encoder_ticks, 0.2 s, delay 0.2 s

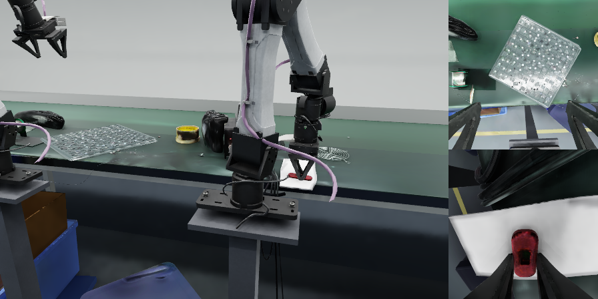R joints -26 92 45 -43 0 -111, 212 -412 17, -1 1 -100, 100 -8 -1, 23. L joints 12 75 91 -80 7 11, 275 349 300, 46 -2 -89, -1 -100 2, 90. Camera -577 -409 337, 92 23 -32, 25 -97 0
1754,3095,2555,1556,2048,783,23,2189,2897,3083,1140,2126,2176,90

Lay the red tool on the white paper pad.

1752,3095,2558,1558,2031,777,12,2189,2897,3083,1140,2126,2176,90
